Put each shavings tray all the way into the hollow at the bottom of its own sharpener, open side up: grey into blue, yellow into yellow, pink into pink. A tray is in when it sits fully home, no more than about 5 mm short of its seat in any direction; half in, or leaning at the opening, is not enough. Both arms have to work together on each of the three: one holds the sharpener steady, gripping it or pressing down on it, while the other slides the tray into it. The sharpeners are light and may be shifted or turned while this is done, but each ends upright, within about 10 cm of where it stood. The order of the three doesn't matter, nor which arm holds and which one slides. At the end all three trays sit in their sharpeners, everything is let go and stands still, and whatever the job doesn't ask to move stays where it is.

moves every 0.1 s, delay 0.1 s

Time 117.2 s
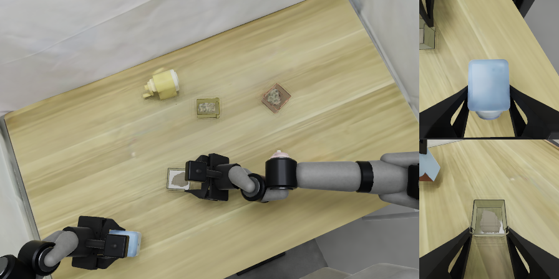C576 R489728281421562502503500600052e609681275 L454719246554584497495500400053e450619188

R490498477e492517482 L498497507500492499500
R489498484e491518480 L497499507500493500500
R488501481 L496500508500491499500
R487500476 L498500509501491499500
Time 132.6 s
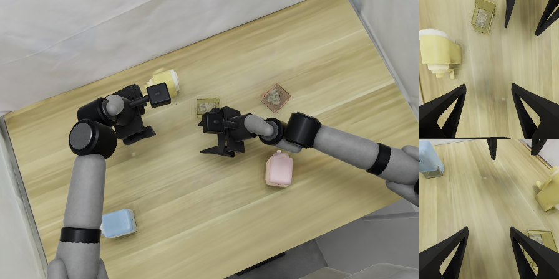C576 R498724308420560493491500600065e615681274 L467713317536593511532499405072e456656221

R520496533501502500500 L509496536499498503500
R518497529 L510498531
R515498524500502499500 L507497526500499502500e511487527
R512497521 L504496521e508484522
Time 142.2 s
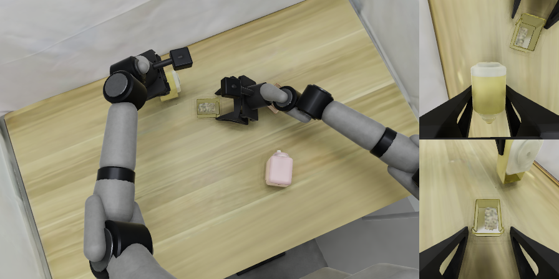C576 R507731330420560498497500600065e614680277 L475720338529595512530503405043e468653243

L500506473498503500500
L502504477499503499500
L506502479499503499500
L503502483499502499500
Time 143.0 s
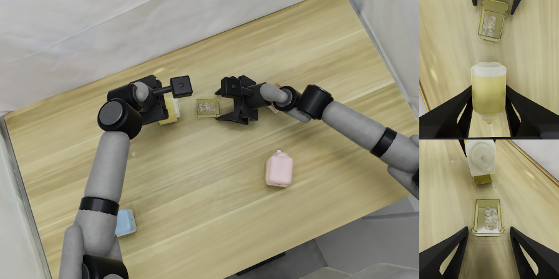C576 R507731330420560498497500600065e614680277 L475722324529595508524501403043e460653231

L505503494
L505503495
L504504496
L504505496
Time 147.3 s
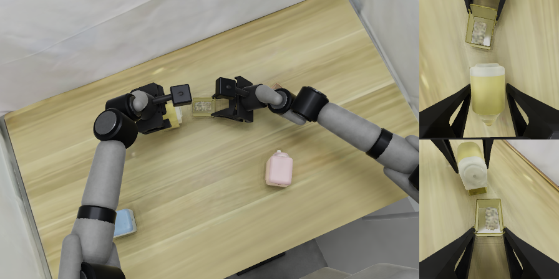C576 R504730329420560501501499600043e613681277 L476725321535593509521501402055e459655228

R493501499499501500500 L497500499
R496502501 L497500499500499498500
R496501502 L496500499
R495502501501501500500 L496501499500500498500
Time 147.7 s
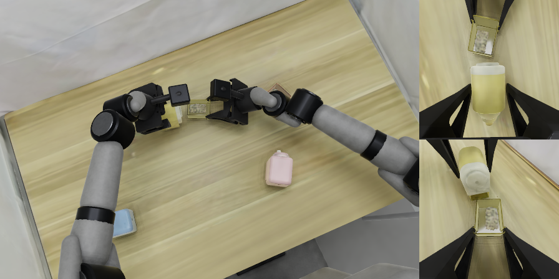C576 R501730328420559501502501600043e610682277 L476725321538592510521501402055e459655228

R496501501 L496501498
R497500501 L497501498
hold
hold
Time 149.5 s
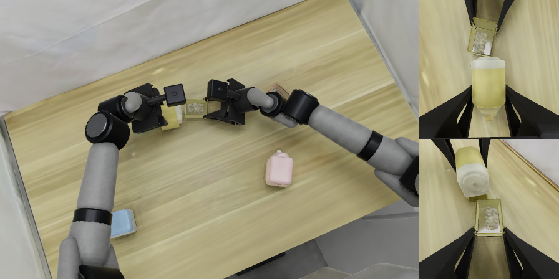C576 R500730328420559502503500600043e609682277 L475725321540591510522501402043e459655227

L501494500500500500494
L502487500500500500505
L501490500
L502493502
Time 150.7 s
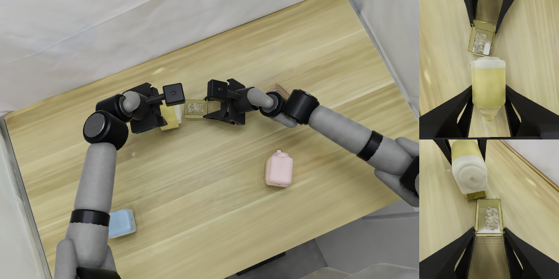C576 R500730328420559502503500600043e609682277 L475722320540591510522501403043e458654227

hold
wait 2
R499500498500501500500
R497500496
R496501494499502500500
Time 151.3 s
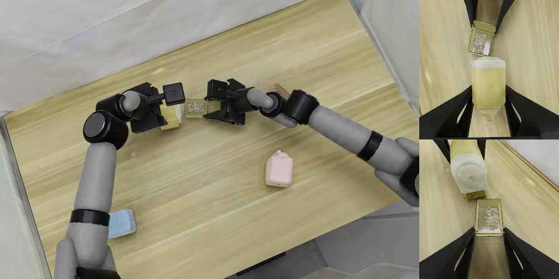C576 R500731329420560503504500600043e609683277 L475722321540591510522501402043e458654227

R494499494
R496499495
R496500495
R496500495
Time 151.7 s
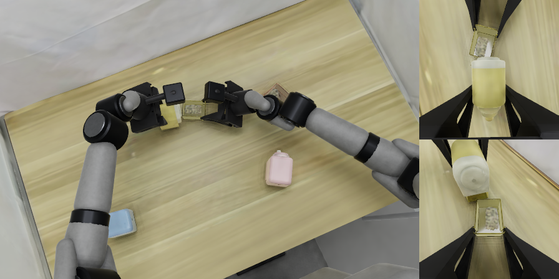C576 R498731327420560504505500600043e608683276 L475722321540591510522501402043e458654227

R495500493
R495500494
R496500496
R496499496
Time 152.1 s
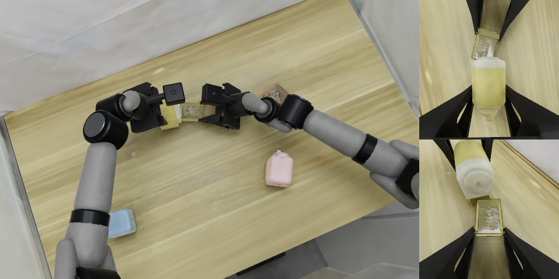C576 R497731326420560504505500600043e607684276 L475722321540591510522501402043e458654227

R496500495
R495500494
R496500494
R497500494
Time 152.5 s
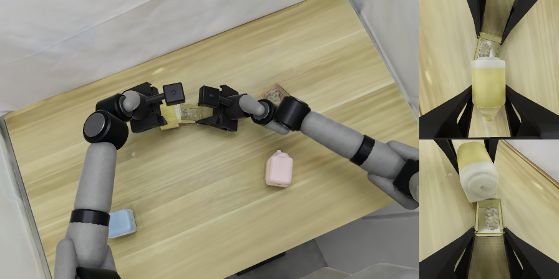C576 R495731325420560504505500600043e606684276 L475722321540591510522501402043e458654227

R498500493500499500500
R498500493
R499499494500496500500
R499500494500494500500
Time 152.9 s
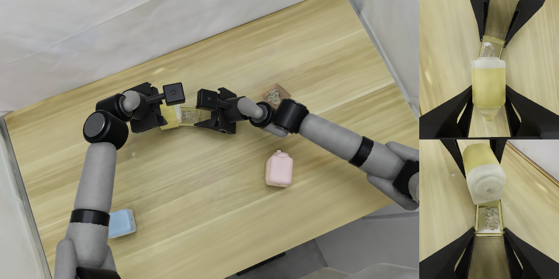C576 R494731323420560503504500600043e606684276 L475722321540591510522501402043e458654227

R498500496499492500500
R497500499499490500500
R495500500499490500500
R494500500499491500500
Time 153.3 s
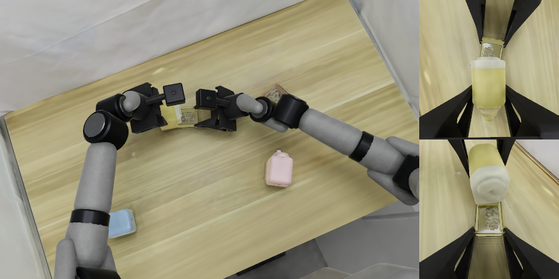C576 R494731323420560495494500600043e605682278 L475722320540591509522500402043e458654227

R494498499500493501500
R494497499500494501500
R495499500499494500500
R494499500499494500500
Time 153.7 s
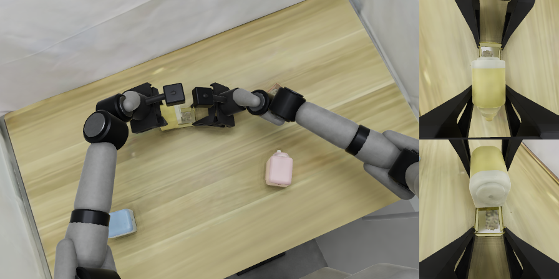C576 R492731324421560487484500599043e602681281 L475722320540591509522500402043e458654227

R493498500500496501500
R493499500
R494500499500498500500
R495500500
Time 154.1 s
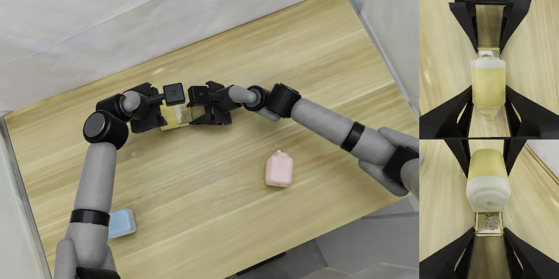C576 R490731324421560485482500598043e600680282 L475722320540591509522500402043e458654227

R494499500
R496499500
R498499500
hold
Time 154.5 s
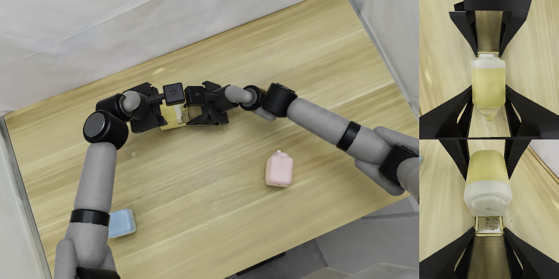C576 R488732324422560485481500598043e598680282 L475722320540591510522501402043e458654227

hold
hold
R500499500500499500514
R500499500500499500513
R500499499500500501508
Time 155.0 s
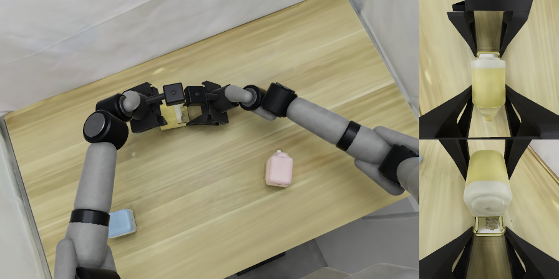C576 R488731324422560484480500598051e598680282 L475722320540591510522501402043e458654227

hold
hold
hold
R506501499498500503500 L500504500
R511501501498500507500 L501507500
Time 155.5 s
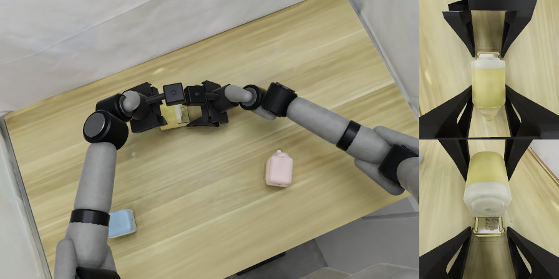C576 R488731324421559484480499598055e598680282 L475722320540591510522501402043e458654227

R515504498497500508500 L500507500
R514506492497500507500 L500507500
R507504485498500504500 L500506501
R502501484 L500505502
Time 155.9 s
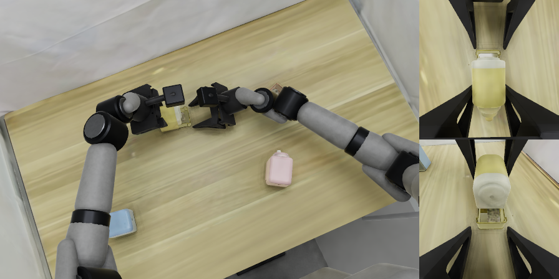C576 R492732323416551483480499598055e602682279 L475724320540591509522500403043e458655227

R495499489 L500504502
R490500493 L500503502
R491501496 L500503501
R490500497 L499503500
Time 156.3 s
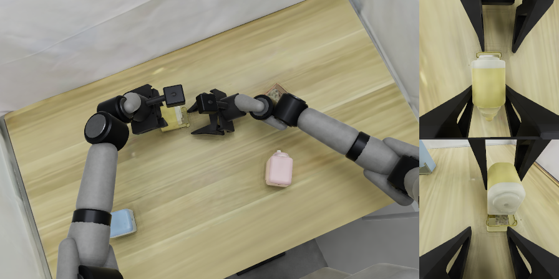C576 R490731319415550483479499598055e603683277 L475725320540591509522500402043e459655227

R493502500 L499503500
R494503500 L499503500
R496501500 L499503500
R496500500 L499503500
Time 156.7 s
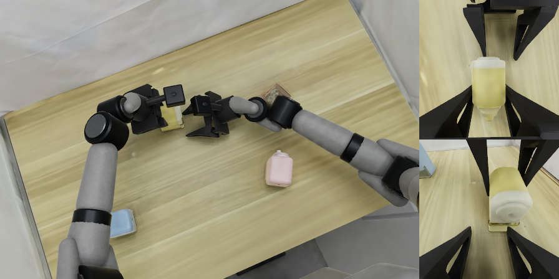C576 R487731318415549482479500598055e601684277 L475725320540591509522500402043e459655227

R495501500 L500503500
R494501500 L499503500
R495501499 L500502500
R496500499 L501502499
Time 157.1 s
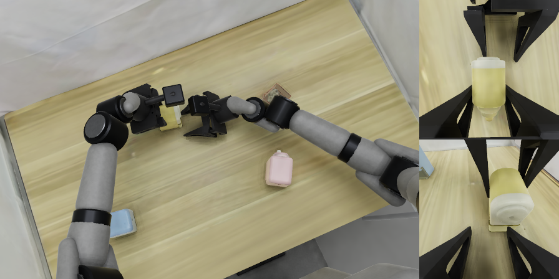C576 R486732318415549483480499598055e600684277 L474725321540591510523501403043e459655227

R497500498 L502502499
R497500498 L502502499
R497500498 L502503499
R498500498 L502502499
R497500498 L502502499
R498500498 L502502499
R498500498 L502502499
R497500498 L502502499
R497500498 L502502499
R498500498 L502502499
R505499500499499500524 L502502499499500500521
R513498502499499500524 L502502499499500500521
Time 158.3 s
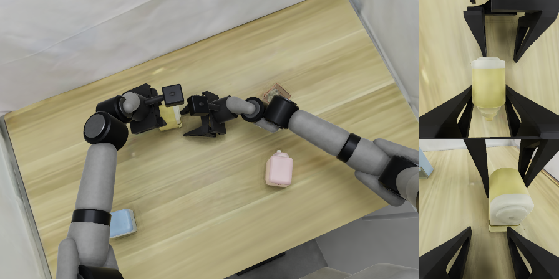C576 R486732318415550483480500598060e600684277 L474725321540591510523501403046e459655227

R513500502500500500514 L501501500500501500514
R507500501 L497498501
R509489498500497500500 L495489501
R517478496500495499500 L494482501
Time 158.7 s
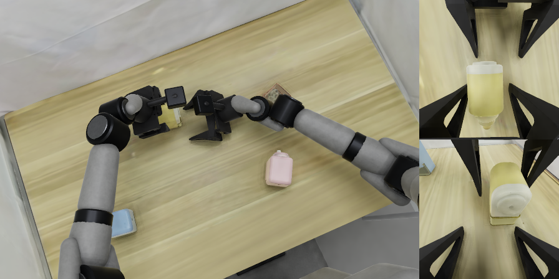C576 R489731318415550482479499598079e603683278 L475726320540591509522500402063e459655227

R525468493500489496500 L494472501500499500500
R529464490501484494500 L491465499
R528464491502484495500 L490466497501496500500
R525469490502485495500 L490472495501494500500
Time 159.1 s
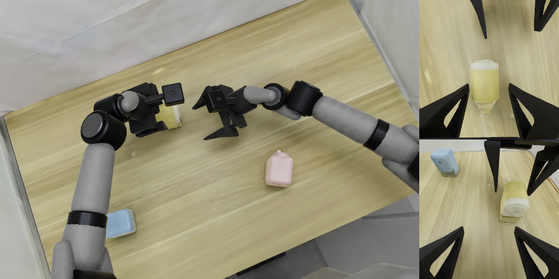C576 R498718315421554469463499593079e612676282 L474719319541591509523500403063e457652225

R520478491501488495500 L491480494501494500500
R523481490502487495500 L491484493501492499500
R526481487502484496500 L492485491501490499500
R530488486503482495500 L492488489501489499500
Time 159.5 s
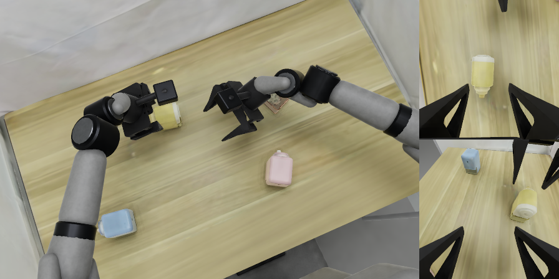C576 R507709311432559457445499584079e618667286 L472712316541590514532500405063e454648220

R530495487503482495500 L492489488501489498500
R529500486503481496500 L492490488501489498500
R530501487504482496500 L491490488501489499500
R530502488505482495500 L492489488502489499500
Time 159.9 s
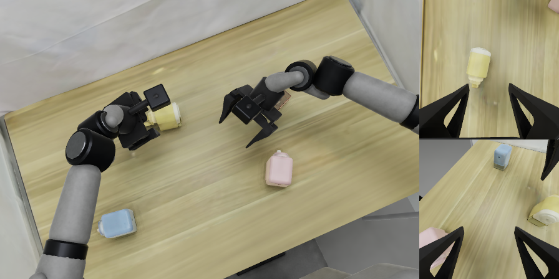C576 R518706304448564443425499566079e622660287 L470710312541589521546500411063e451645213

R531502489505482495500 L492489488502490499500
R529499487505482496500 L492490488501490499500
R530499488505482497500e508477503 L493490488501489499500
R530499487505482497500e507474504 L493489488501489499500
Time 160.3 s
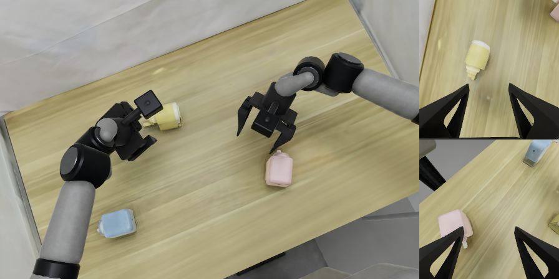C576 R529707299467570437411499545079e625655287 L468707307539588528559500419063e450642206

R531498491506483497500 L492490487501489499500
R519498498504491498500 L494493492501494500500
R516501496503491498500 L496495495500497500500
R517503493503489499500e501483503 L498493497501497500500
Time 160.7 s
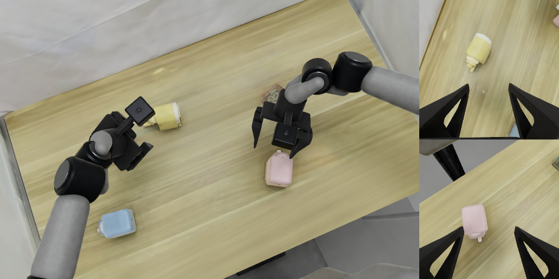C576 R538707295481575436404499527079e627648288 L465705303537587534568500426063e449638201

R518503492504489499500e501479503 L498492497501496500500
R512500501503495499500 L497494498
R505502506503498500500 L498495499
R503508502 L500495501
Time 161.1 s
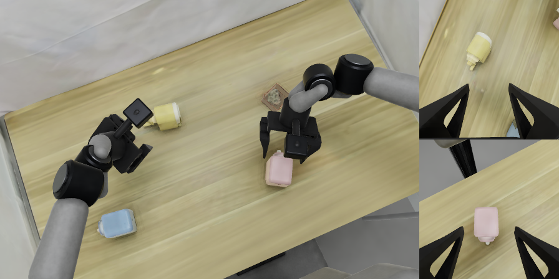C576 R544708292491577437401499514079e627644289 L465705302536586535570500429063e449637200

R503510501e495493503 L500494501
R501509499e494492504 L500494501
R500505501501499500500 L500494501
R497501505 L499495501
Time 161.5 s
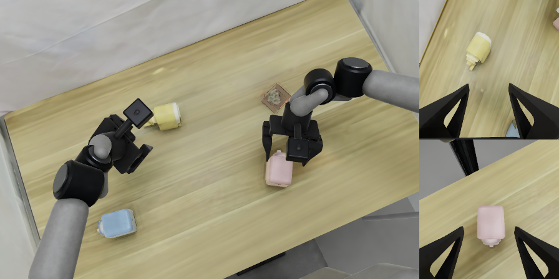C576 R546712291492577436401500513079e626643289 L465705302536586535570500429063e449637200

R499504503 L499495501
R500505502e495494503 L499496501
R499504501e495492504 L499496501
L500496501
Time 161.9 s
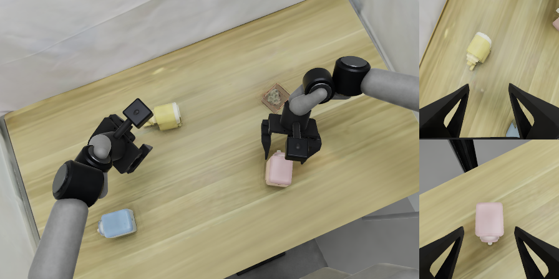C576 R546714291492577437401500512079e625642290 L465704302536586535570500429063e449637200

R497498503 L499496501
R498498502 L500497501
R498499502 L500497501
R498499502 L500498501
R498499501 L500498501
R498499501 L500498501
R498499501 L500497501
R498499501 L500498501
R498499501
hold
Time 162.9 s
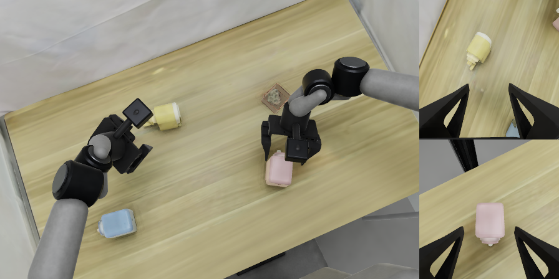C576 R545714291492578437401500512079e625641290 L465704302536586535570500429063e449636200

L500498501
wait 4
R500508498
R499514497
R500516495
R500511495
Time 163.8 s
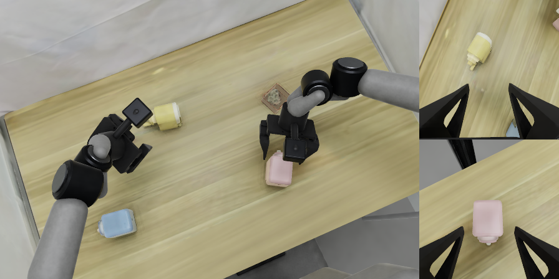C576 R545717292491578438401499513079e624642290 L465704302536586535570500429063e449636200

R500509496e495499502
R500509495e494498502
R501508496
R499505499
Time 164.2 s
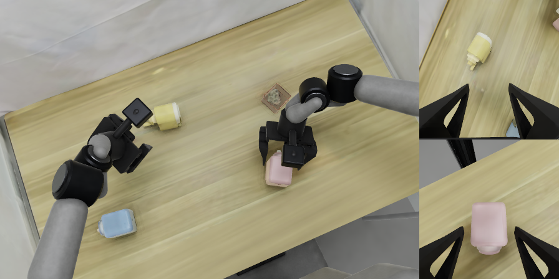C576 R545721290492577437401500513079e623643291 L465704302536586535570500429063e449636200

R500506499
R501507497
R501508496
R501507496
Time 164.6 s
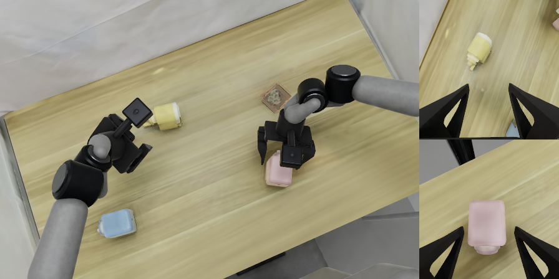C576 R544722290491578438401499513079e622644291 L465704302536586535570500429063e449636200

R501504497
R501502498
R501502498
R501502498
R501502498
R501502499
R501502499e497497501
R501501498e497497501
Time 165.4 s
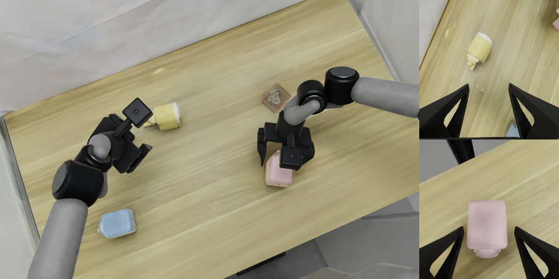C576 R544724290491578438401499513079e622644291 L465704302536586535570500429063e449636200

hold
hold
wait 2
R500499500500499500494 L500500500500500500510
R500500500500500500494 L500500500500500500510
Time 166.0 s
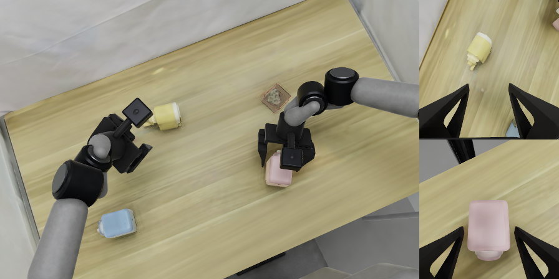C576 R545724289492578438401500513077e621644291 L465704302536586535570500429067e449636200

R500500500500500500489 L500500500500500500506
R500500500500500500489
R500500499500500499489
R500500499500500499489
